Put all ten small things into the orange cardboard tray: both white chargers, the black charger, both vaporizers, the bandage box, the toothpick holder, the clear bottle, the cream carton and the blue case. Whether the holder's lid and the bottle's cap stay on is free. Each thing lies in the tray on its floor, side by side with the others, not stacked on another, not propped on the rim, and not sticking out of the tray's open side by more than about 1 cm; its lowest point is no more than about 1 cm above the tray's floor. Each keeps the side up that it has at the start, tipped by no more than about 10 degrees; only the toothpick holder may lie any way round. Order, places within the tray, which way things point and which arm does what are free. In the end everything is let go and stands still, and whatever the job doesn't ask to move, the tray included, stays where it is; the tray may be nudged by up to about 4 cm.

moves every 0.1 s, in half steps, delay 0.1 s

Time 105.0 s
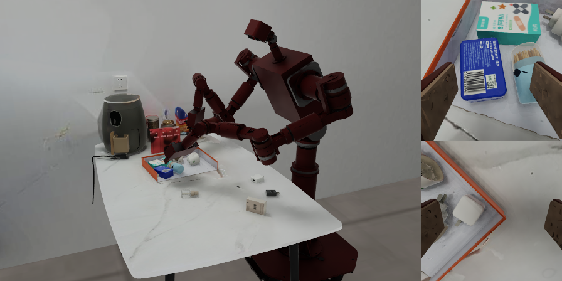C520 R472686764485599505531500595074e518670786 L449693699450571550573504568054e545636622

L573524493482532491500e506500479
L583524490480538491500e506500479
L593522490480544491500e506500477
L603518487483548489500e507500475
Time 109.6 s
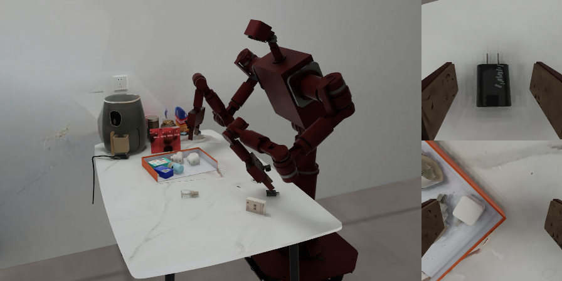C520 R472686764485599505531500595074e518670786 L562702652565576500499500400054e560645598

L502524501
L500528500
L500526500
L500520500
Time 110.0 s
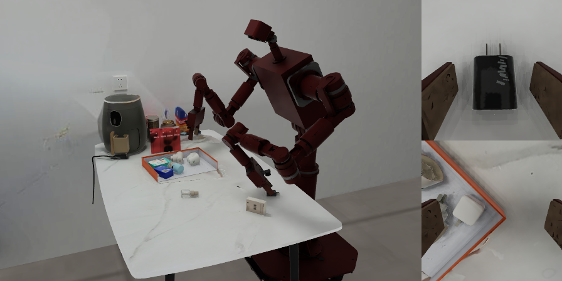C520 R472686764485599505531500595074e518670786 L562707652565576500499500400054e561647599

L500510500500498500472
L499502502500498500472
L499500502500500500490
L500500500500500500491
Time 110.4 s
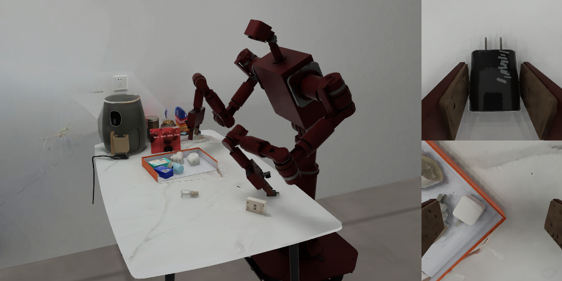C520 R472686764485599505531500595074e518670786 L562709652565576500499501400035e562647600

L500500500500500500491
L500488500
L500476500
L500472500
L500472500
L500472500
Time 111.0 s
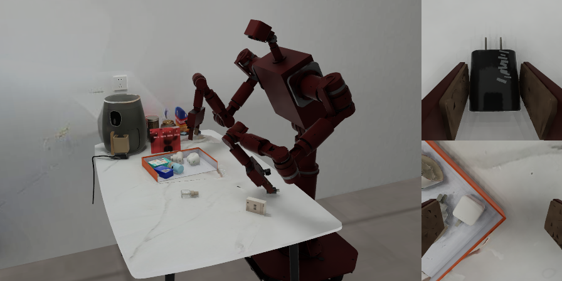C520 R472686764485599505531500595074e518670786 L562705652565576500499500400035e561646599

L500472500
L500482500
L501482498
L501476498
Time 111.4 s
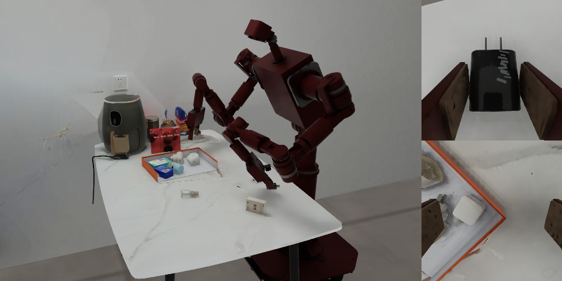C520 R472686764485599505531500595074e518670786 L562700652565576500499500400035e560644598

L498472499
L500472500
L500470500
L500470500
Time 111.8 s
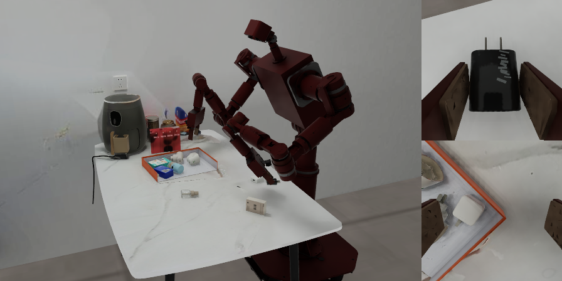C520 R472686764485599505531500595074e518670786 L562695652565576500500500400035e559642597

L500482500
L500482500
L500476500
L500472500
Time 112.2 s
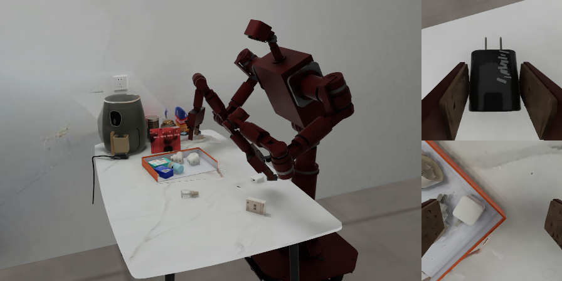C520 R472686764485599505531500595074e518670786 L562690652565576500500500400035e558640597

L500472500
L498472499
L498472499
L500482500
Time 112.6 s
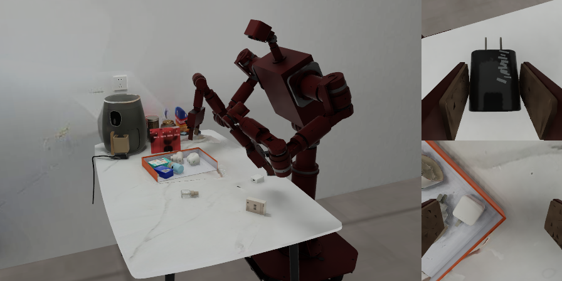C520 R472686764485599505531500595074e518670786 L562684652565576500500500400035e557638596

L500494500
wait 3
L499500502e500500500
L493504508497494503490e499500502
L486510516494486504490e498502506
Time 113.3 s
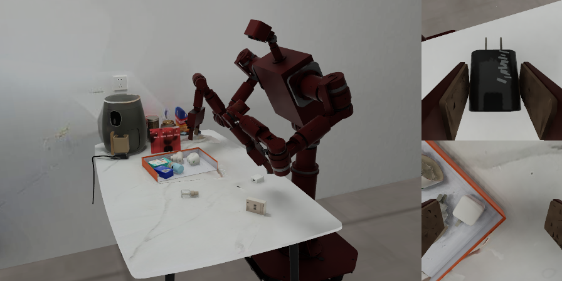C520 R472686764485599505531500595074e518670786 L561683652565576500500500400035e556637596

L478514524493482506490e497502509
L469518531490476509490e493504512
L463524537490470511490e492504516
L456528544488466510490e491504518
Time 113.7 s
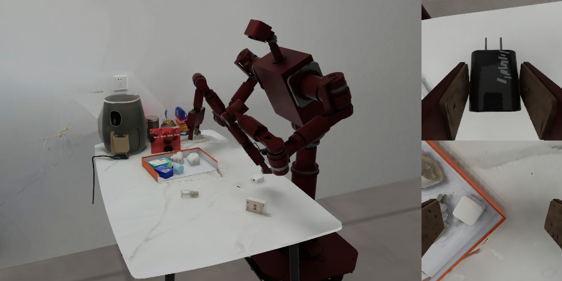C520 R472686764485599505531500595074e518670786 L556686658560580505516494402035e555637599

L449528547487460512490e489504524
L440530553486456514490e488506526
L435532555486452514490e487506529
L430532557488450515490e486506531
